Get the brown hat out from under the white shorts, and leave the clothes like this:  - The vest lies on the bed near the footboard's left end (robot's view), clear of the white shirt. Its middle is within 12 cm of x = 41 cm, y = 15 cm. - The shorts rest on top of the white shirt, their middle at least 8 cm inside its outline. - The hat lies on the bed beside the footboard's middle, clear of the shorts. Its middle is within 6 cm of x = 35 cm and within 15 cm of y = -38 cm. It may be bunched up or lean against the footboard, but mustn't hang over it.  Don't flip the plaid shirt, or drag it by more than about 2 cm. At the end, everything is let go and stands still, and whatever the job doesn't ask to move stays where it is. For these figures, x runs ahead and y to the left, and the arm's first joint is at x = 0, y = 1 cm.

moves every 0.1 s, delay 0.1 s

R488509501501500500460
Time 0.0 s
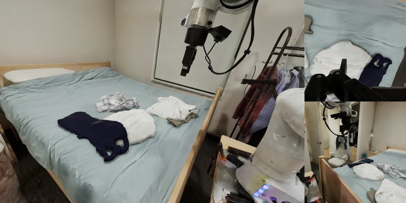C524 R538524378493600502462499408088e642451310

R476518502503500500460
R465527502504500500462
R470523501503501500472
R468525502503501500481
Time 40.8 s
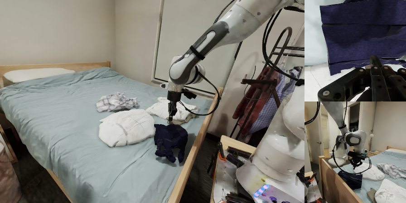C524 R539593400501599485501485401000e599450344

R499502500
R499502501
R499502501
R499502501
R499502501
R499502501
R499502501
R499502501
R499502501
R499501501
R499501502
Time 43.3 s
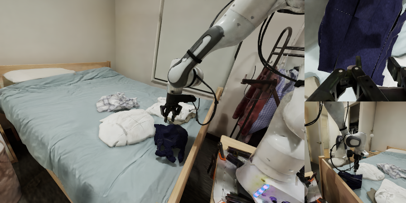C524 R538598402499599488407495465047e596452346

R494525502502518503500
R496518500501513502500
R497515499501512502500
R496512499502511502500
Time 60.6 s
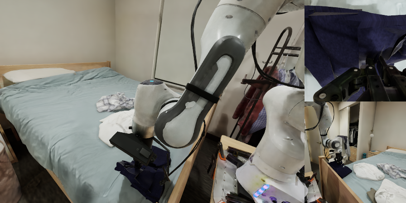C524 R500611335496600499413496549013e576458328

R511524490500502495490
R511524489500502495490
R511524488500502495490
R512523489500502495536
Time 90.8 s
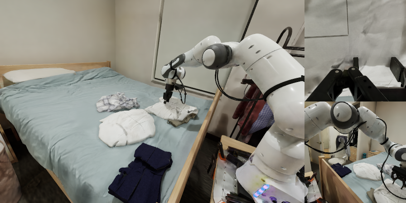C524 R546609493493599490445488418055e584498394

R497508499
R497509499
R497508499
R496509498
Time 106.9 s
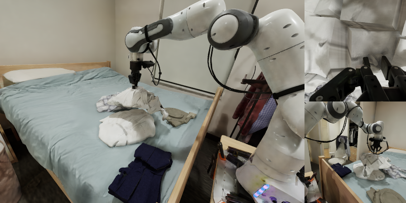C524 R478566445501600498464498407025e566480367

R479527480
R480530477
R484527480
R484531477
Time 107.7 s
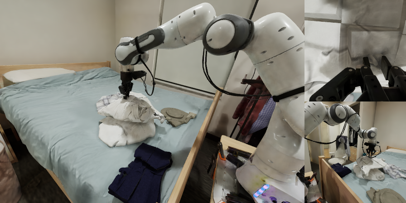C524 R467581432501600498465499407025e560485364

R490523483
R491522484
R492521487
R492519488
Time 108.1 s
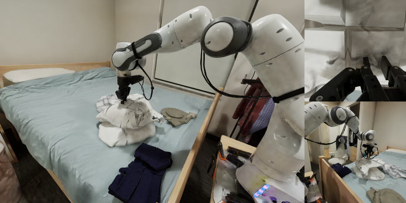C524 R464587427501600498464499407025e558487363

R493518490
R495514493
R497513495
R498513496
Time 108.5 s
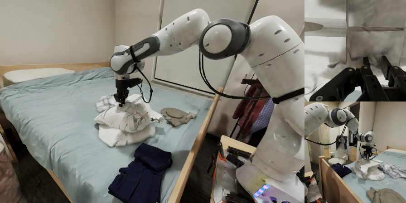C524 R463591425501600498465499407025e557488362

R498514496
R498515496
R498515496
R499513497
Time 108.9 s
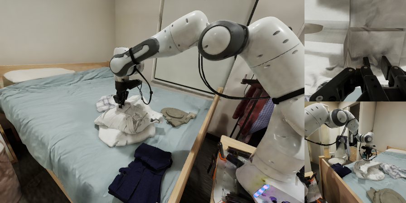C524 R462593424501600498464499407025e556489362

R500510497502500501528
R500509498502500501528
R500508497502500501528
R501508497501500500519
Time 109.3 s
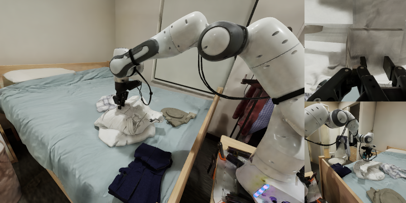C524 R461594424500600499464499407038e556489362

R502509497501500500510
R502508497
R502506498
R502503500
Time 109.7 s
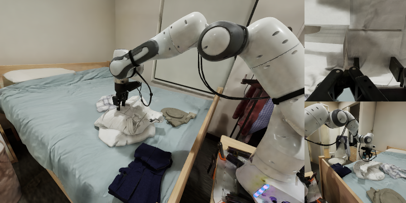C524 R461596424500600499464499407053e556489362

R502500501
R501499501
R501498501
hold
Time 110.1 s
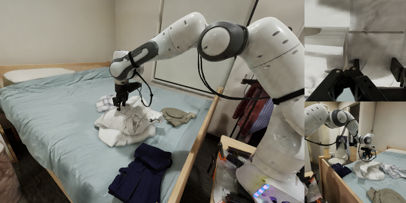C524 R462597424500600500464500407053e556489362

hold
R500498499
R500498499
R500498499
R500498499
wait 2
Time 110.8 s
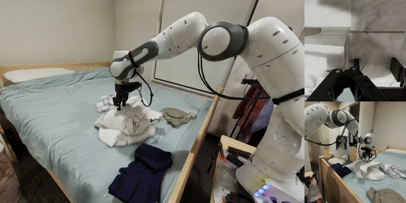C524 R462596424500600500464500407053e556489362

hold
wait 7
R508479502500507500494
R515458506500514500494
R528445512499520500500
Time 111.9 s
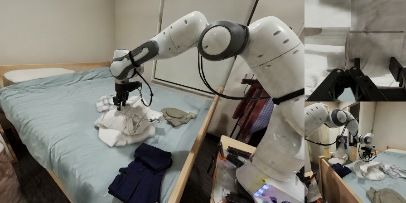C524 R463593425500600501460501408047e558486361

R539440516499524500500
R546458517499523500500
R550478517499521500500
R550494516498519500500
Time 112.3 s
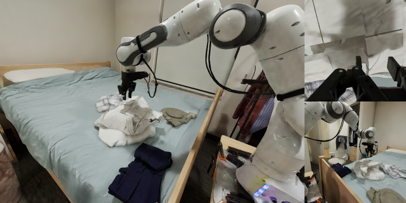C524 R472578431500600501443501418047e563478359

R549503516498517500500
R545506519499517501500
R543505520500516501500
R529503514501512502500
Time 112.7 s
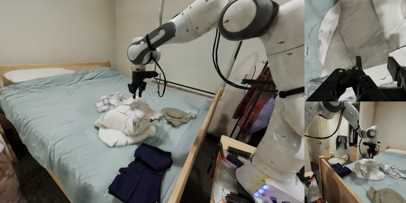C524 R487578436502600499430501429047e568472359

R528502514501512502500
R530502515501513502500
R536502519501515502500
R527502516501511502500
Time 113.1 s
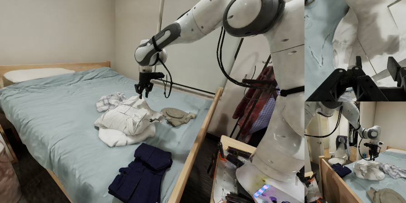C524 R497579441502600499421501438047e572470359

R529501517501511503500
R530501517501512503500
R535502520501514502500
R526501516501511502500
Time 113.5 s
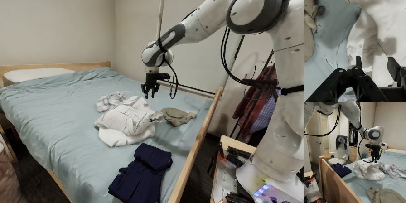C524 R508580446502600499415501448047e575467360

R527502517501512502500
R529503518501513502500
R534505521501515502500
R526504518501511502500
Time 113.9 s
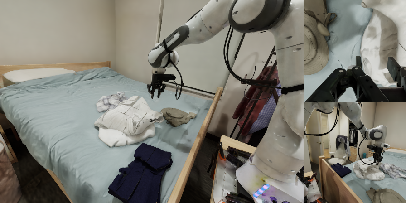C524 R518581450502600499409501458047e578466361

R527505519501512502500
R528507520502513502500
R532509522502515502500
R524507518502511502500
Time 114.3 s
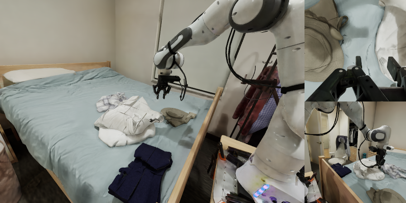C524 R528583455501600498405501470047e581465363

R525509518501511501500
R527512520501512501500
R531515523502514501500
R523513521502511501500
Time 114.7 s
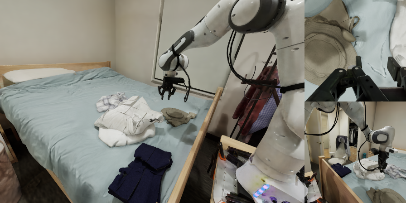C524 R538586459501600498402501481047e582465364

R524518522502512501500
R525521524502513501500
R529525527502514501500
R522521523502511500500
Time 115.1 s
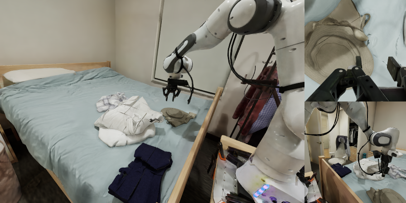C524 R547590463500600498400500494047e584466366

R524522525502511500500
R525523525502512500500
R529526528502514500500
R522522524502511500500
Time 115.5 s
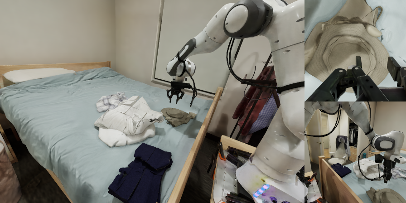C524 R556595467500600498400500506047e584468370

R521527524502511500500
R520531525502511500500
R520534526502511500500
R516529524502508500500
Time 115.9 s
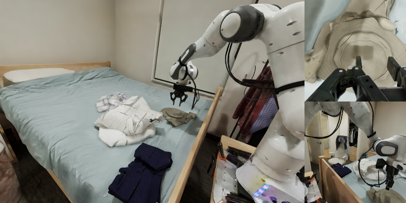C524 R565601470500600498401500517047e584471374

R508529521502505500500
R500528519502503500500
R495527517
R493526516
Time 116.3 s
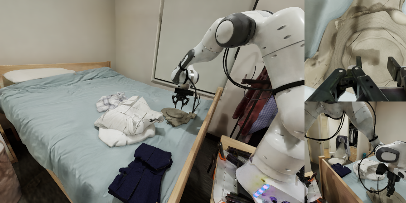C524 R569609472500600498403501523047e584475378

R493524516
R494521516
R495518516
R495517516
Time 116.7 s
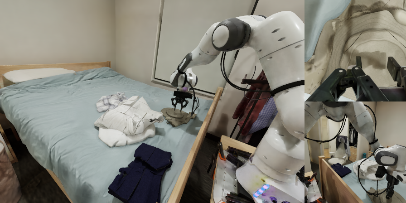C524 R569614472501600498403501523047e582478379

R495517515
R495517515
R494514514
R494511514
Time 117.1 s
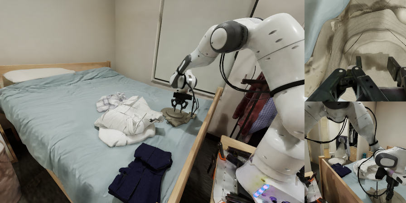C524 R569616472501600498403501524047e582479381

R494509515
R494508515
R494507514
R496507512
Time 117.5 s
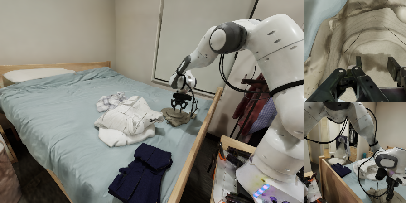C524 R569617474500600499403501524047e582481382

R498506508
R499504505
R499501502
hold
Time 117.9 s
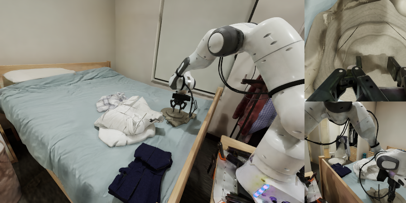C524 R568620476500600500403500524047e582483383

R500498498
R500498498
R501498497
R501498497
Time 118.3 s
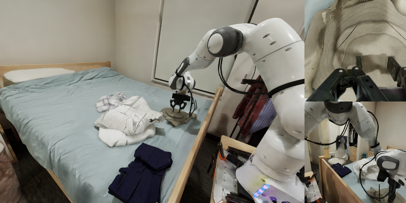C524 R568619477500600500403500523047e582483384

R501498497
R501498497
R501498497
R501498497
R501498497
R501498497
R501498498
R500498498
R500498499
hold
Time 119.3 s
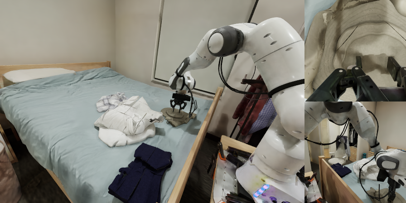C524 R568619476500600500403500523047e582483383

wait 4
R499503500
R497506501
R496509502
R496510503
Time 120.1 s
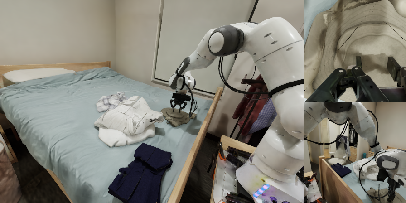C524 R568619476499600499403500523047e582482383

R496512504500499499500
R496514505
R495516507
R495516508
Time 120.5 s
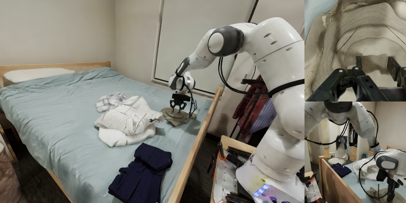C524 R567620475500600499403500522047e582483383

R494516510
R494517511
R494517512
R494517512
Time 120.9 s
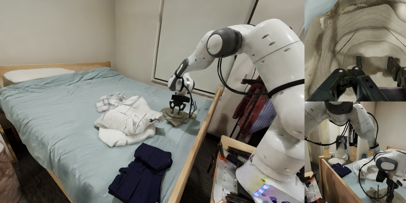C524 R567622475500600498402500522047e581484384

R495517512
R495518512
R496518512
R496518511
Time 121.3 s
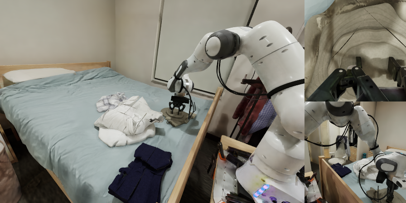C524 R566625475500600498402501522047e580486385

R496519511
R496521511
R496523511
R500500500500500500500
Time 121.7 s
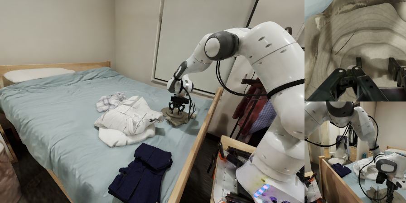C524 R566626475500600498402501522047e580486385

R500500500
hold
hold
R500504500
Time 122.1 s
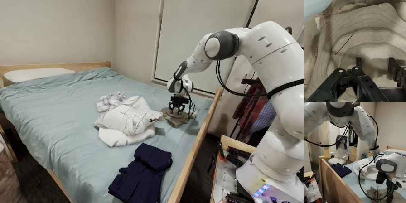C524 R566625475500600499402501522047e580486385

R500506499
R500506499500500500460
R500506500500500500460
R500506500500500500460
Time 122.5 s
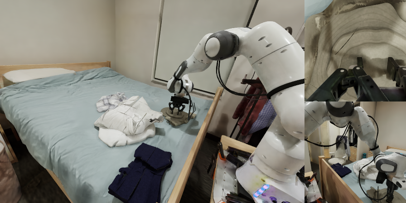C524 R566625475500600499402501522039e580486385

R500506500500500500466
R500506500500500500475
R498506500500500500485
R497506500500500500491
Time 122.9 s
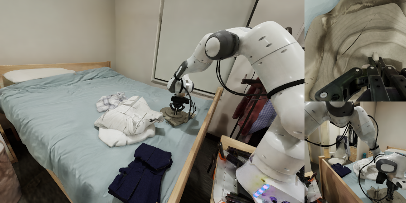C524 R567625475501600498402501522009e580486385

R497506500500500500491
R497506500500500500491
R497506500
R498506500
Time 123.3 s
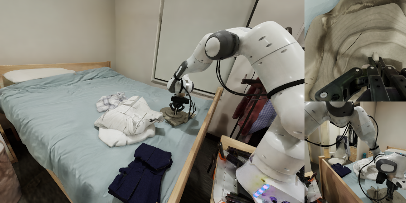C524 R566625475500600498402501522009e580486385

R499506500
R499506500
R499504501
R499501501
R499499501
R499497501
R499496501
R499494500
R499491500
R499488500
R499482500
R500477500
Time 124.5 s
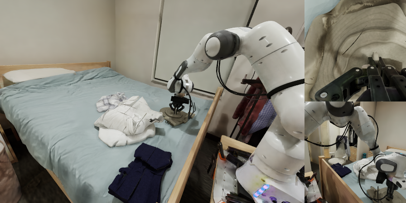C524 R566625475500600499402500522009e580485385

R501469499
R502462498
R505466496
R507473495
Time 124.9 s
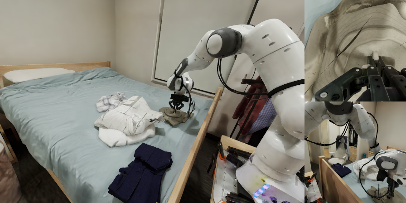C524 R564620476498600500402498521009e581484384

R509481495498500497491
R510487495498500497491
R510489496498500497491
R508490497499501497491
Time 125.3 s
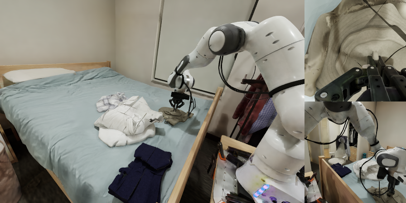C524 R564617476498600499402499521009e582481382

R505492498
R502495498
R500498499
hold
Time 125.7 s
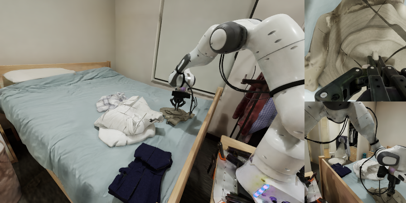C524 R566614475501600498402501521009e582480381

hold
hold
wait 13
R514502496499495499491
R528502490498490498491
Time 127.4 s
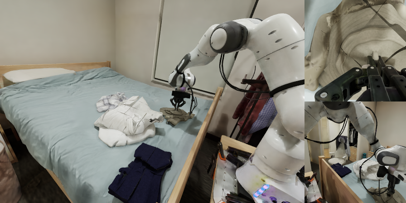C524 R566614475501600498402501522009e582479381

R535503487497487497491
R543501483496485497491
R546499480496483497491
R542496479497484498491
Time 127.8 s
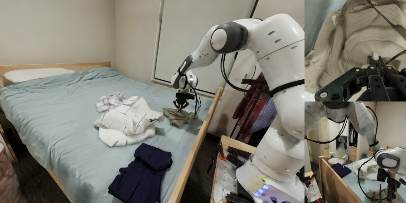C524 R575616472506600496401506511009e583479381

R541496478497483498491
R538496478497483498491
R535497480497484499491
R525497484498487500491
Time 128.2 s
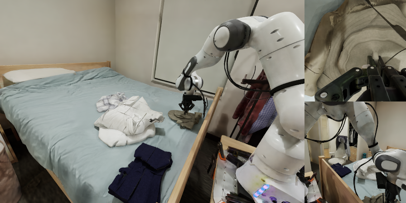C524 R587618467511599492401511497009e586477381

R518502488500491501491
R513505491501494501491
R510508492501496501491
R507506493501497501491
